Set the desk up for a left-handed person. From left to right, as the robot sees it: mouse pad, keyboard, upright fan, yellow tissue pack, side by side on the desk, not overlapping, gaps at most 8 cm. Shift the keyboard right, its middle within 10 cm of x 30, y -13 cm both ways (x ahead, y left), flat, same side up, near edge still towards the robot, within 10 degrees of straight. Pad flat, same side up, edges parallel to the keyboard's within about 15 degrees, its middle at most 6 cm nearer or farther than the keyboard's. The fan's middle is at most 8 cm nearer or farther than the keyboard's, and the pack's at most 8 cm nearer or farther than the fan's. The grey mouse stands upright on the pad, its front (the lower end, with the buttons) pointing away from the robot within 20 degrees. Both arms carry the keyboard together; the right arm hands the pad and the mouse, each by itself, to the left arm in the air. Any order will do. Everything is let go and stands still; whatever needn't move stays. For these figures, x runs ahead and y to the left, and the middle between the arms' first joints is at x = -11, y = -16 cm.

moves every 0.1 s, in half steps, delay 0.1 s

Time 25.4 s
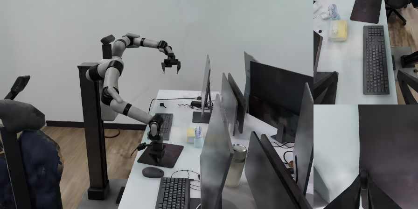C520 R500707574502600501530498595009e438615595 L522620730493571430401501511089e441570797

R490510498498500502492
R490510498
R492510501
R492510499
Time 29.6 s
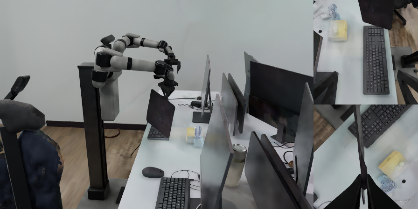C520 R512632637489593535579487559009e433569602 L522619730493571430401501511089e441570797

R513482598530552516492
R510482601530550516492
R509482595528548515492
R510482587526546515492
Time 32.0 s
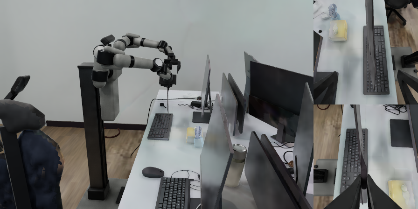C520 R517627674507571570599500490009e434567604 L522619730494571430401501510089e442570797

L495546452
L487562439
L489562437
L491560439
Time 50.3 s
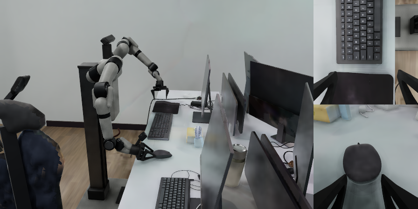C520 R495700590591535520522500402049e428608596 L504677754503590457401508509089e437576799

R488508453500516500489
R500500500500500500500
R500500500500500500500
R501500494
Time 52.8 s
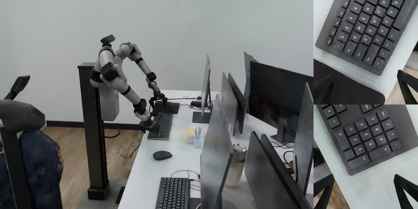C520 R489698650520592533586500449088e438585601 L503697755515592464406501465089e444586800

L495506503
L495506503
R490506498 L495506503
R492504499 L498504502
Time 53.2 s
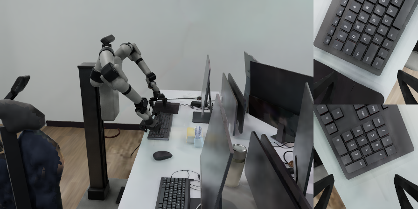C520 R492697650521592533586499449088e439586601 L502698755515592465407501464089e444586800

R494504499
R494502499
R496502499
hold
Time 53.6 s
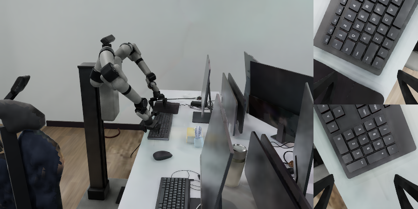C520 R491698650520592533586499449088e439586601 L502698755515592465407501464089e444587800

hold
hold
R492506501 L497508504
R483514503 L495516507
R486518501 L495518505
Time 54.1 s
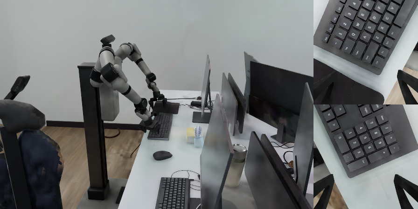C520 R490699650520593533586500449088e439586600 L502699756514593465407501463089e444587800

R496518501 L500516498
R506518501 L503518494
R509522498 L503522496
R509518504 L505518495
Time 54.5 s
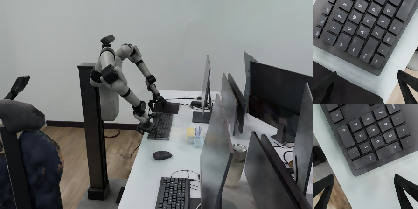C520 R487702650518593532586501449088e439588600 L501703757514593465407500462089e445589800

R509516506 L505514493
R514508511 L508506487
R518502511 L511502486
R518500511 L511500486
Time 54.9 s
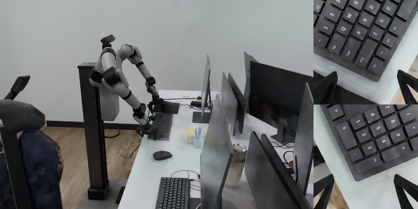C520 R486706651517593532586502449088e441591601 L500706756513593465407499462089e447592800

R516500511 L508500487
R514502511 L509500485
R514500511 L509498483
R514500511 L509498483
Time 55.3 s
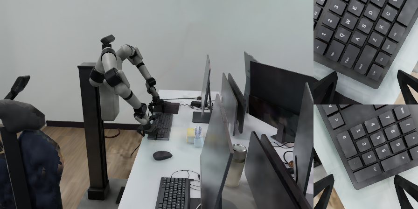C520 R488707653518593533586501450088e443592601 L501708753513593465407499463089e448594800

R514500515 L509496485
R514498515 L508496487
R512496512 L508496489
R511496508 L508494489
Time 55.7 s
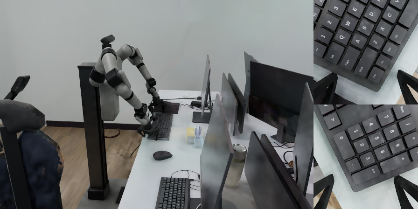C520 R488707653518593531586500449088e444593602 L501708753514593466407500462089e448594799

R511496508 L508494489
R511496508 L506494489
R510496510 L508494489
R511496508 L506494491
R509496508 L504496491
R507496507 L502496490
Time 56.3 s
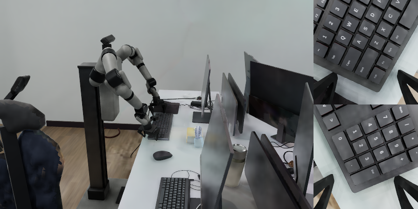C520 R489708653519593531586500449088e444594602 L501708753514593466407500462089e448594799

R505496507 L502496490
R505496507 L502496490
R505496507 L501498492
R505496507 L501498492
R503496507 L499498492
R499498506 L499498494
R499498506 L497498493
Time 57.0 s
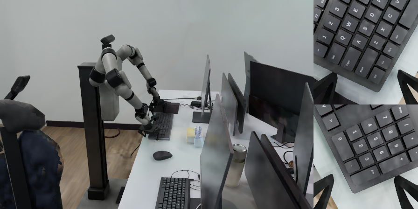C520 R490707653520593531586499448089e444594602 L502708753514593466407501462089e448594799

R499498506 L497500493
R499498506 L497500493
R499498506 L497500493
R497500506 L499498494
R497500506 L499498494
R499498506 L499500494
R499498504 L497500493
R499498504 L499500494
R498500510 L498500489
R499500516 L497500483
R499498514500498500495 L497500483500500502495
R498498512500498502495 L495498483498502502495
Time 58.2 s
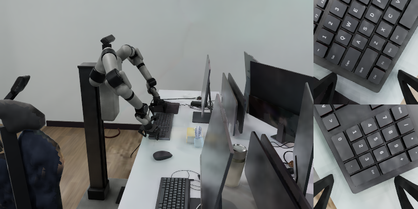C520 R490707654520593530585498448089e444594602 L502708753515593468408502462089e449595799

R498496512502498500495 L495496483496502501495
R499496514502498500495 L495496483496502501495
R499486516504498501495 L495486483496502501495
R499476516504498501495 L495478483496502501495
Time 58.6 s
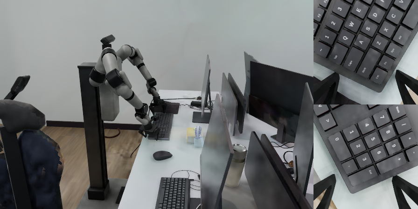C520 R490708653520594529585498448082e444593602 L502708753515594468408502462082e449594799

R495466517504496501495 L497464481496502501495
R497458516504496501495 L494460479495502503495
R496464499504496503495 L489464461495502505495
R495470485504496503495 L487472447493502505495
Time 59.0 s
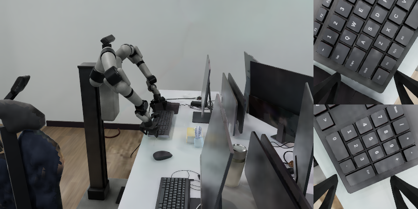C520 R491702652520593529585498447076e442590601 L504702753517594470408504462078e447591800

R497482459504494501495 L488482421493500505495
R502488443504494501495 L491490403493498503508
R505494426502496500495 L491494384491500502500
R504498423502496500495 L489496384491502502500
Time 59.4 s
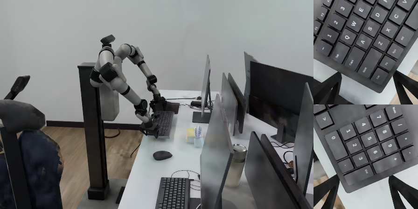C520 R491699641519593530586499449072e437585600 L504699742517594470409504460076e450593798

R503504440504494501495 L488502400493502505500
R502508456504494501508 L489508415493500505500
R503516486 L492516444493500503500
R501524508 L492526466493502503500
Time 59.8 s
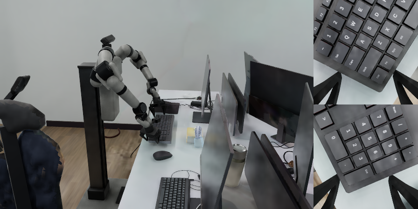C520 R493700626520594529587497450072e433583599 L503701727517594469409503459076e457601795

R496524524506496503500 L491528482495502503500
R502518525506496501500 L495520485
R504512523504496499500 L495512481
R502512523504496499500 L495512481
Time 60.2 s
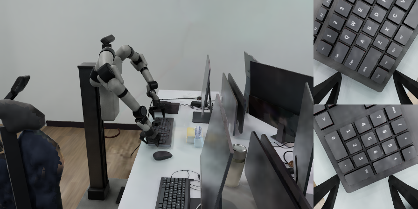C520 R492704625518594529587498450072e435586599 L502705726516594469409502459076e458605794

R502506523504496499500 L495508483
R502502523506496499500 L495502483
R504498523506496499500 L497498483
R504496523504496499500 L497498483
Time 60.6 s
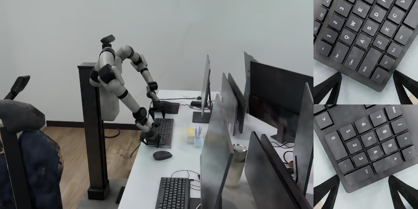C520 R492706625519594529587498450072e436587599 L502707726516594469409502459076e458606794

R504496523 L497498483
R502496523 L497498483
R502498523 L497498483
R502498523 L497498483
R502498525504496501500 L497498483
R502496523504496501500 L497498483
R502496523504496501500 L497498483
R502498525506496501500 L497498483
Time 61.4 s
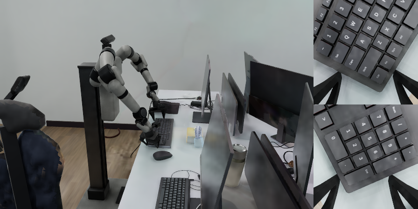C520 R492706625519594529587498450072e436587599 L502707726517594469409503459076e458606794

R500498524506496501500 L495498483
R502496525506496501500 L497498483
R502500521504496499490 L496502479496502501490
R501502516506496501490 L496504475
R497500504506496499514 L494502487
R490498498506496501505 L491498502495502503500
R483498491504498503516 L490498512495502503518
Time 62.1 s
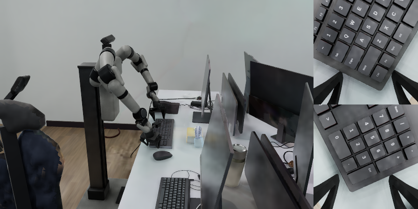C520 R493706624520593530587498451076e436587599 L503707726517593468409503459072e458607794

R484498479502498502511 L488498520497500504519
R484478477500500502508 L490476523502500502512
R483458472 L491456529
R491438460503510492500 L514444557509504504500
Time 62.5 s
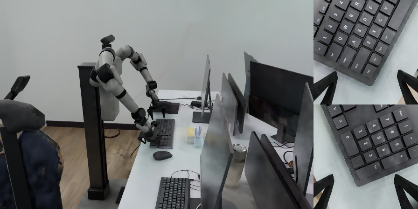C520 R491703626519592536588500453089e433585598 L501702723517591463408501461089e456603795

R495434436511520484500 L529452595517506505500
R492452409520532477500 L556464626526512503500
R497466406527538472500 L578474642528518501500
R494486399530540471500 L590482653528518501500
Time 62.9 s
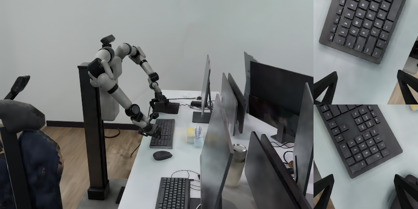C520 R495688620538580547582494444089e424580598 L506691733509594467404500474089e453592797

R487498402530540471500 L586486654528518501500
R489510404530540471500 L581494649528518503492
R488522408531538473500 L581502649526518503492
R483532416529532477500 L578514642524518502483
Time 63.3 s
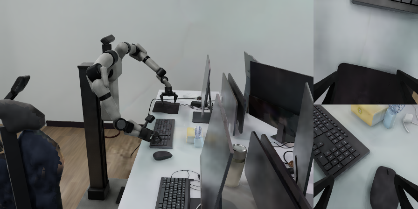C520 R498683604569552551563492423089e423587595 L524688758505598480400503493083e454589796

R482538432528526481500 L572524641526518505488
R481534450520520489500 L559532633523516506484
R481530460511516496500 L553532622521514506490
R482520474504508501500 L537526598517508505490
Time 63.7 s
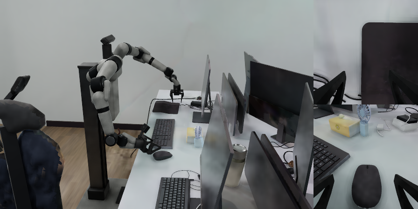C520 R499687594584529546548499412089e426601594 L540691779502600493401503511060e461594793

R488512477 L520520577513502504500
R485510483497502506500 L503512551508498503500
R487510481495502505500 L494506542506494503500
R485510481495502505500 L491502539506492503500
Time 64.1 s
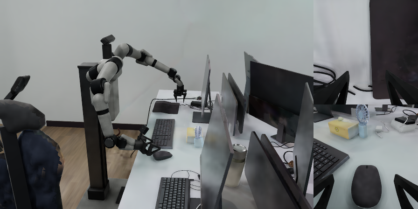C520 R499687593585526545547499412089e426603594 L545694786501600498402502518053e465599791

R485510481497502506500 L493502539506492501500
R488510488497502506500 L493502539506492501500
R493506493 L493502539506490501500
R497502493 L494502531506492501500
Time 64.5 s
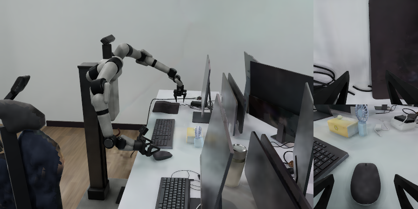C520 R498688592585527544546499411089e426604594 L545694788501600498402501518053e465599791

R497502495 L496500522504496501500
L496500513
L497500508
L497500504
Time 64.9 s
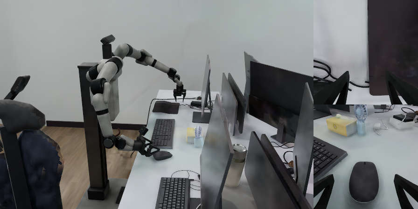C520 R498688591585528544546499411089e426603594 L545694790501600500401501515053e465599791

hold
hold
L500520500
L500538500
L499558496
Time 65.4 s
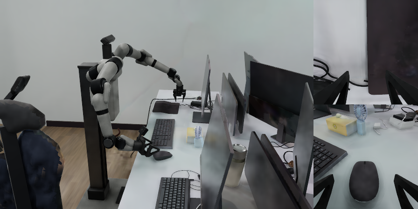C520 R497688591585528544546499411089e426603594 L544695792500600501401500515053e465599791

L503562484
L505546485
L506532489
L510520492
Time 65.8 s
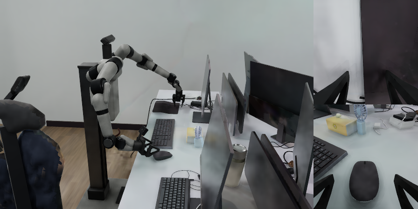C520 R497688591585528544546499411089e426603594 L542706792498600501401498514053e467606789

L510518492
L506514489
L506506489
L506504489
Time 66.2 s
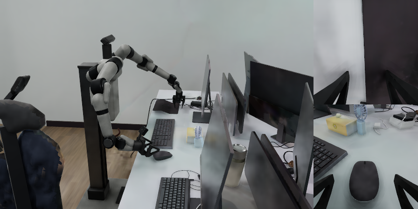C520 R497688591585528544546499411089e426603594 L543709793499600501401498514053e468608788

L506504489
L506504489
L506504489
L506504489
L506504491
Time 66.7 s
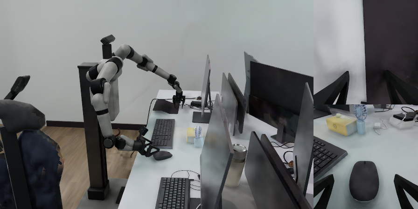C520 R497688591585528544546499411089e426603594 L543708793499600501401499514053e468608788

L504504491
L504504491
L502504490
L501504492
L502504490
L502504490
L502504490
L502504490
L502504490
L501504492
L503502492
L502506490
L502508490
L502508490498500500460
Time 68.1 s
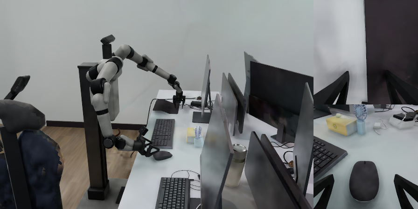C520 R497688591585528544546499411089e426603594 L544709793499600501401499514053e468609788

L502508490498500500460
L500504490498500500460
L500500500500500500480
L500500500500500500492
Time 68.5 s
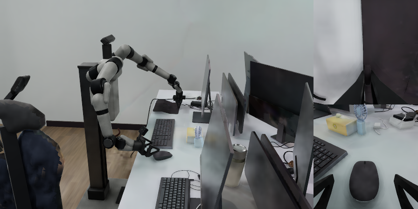C520 R497688591585528544546499411089e426603594 L544708793500600501401499514008e468608788

L499500494500500500492
L501500494500500500492
L496482499
L490464500
L482444501
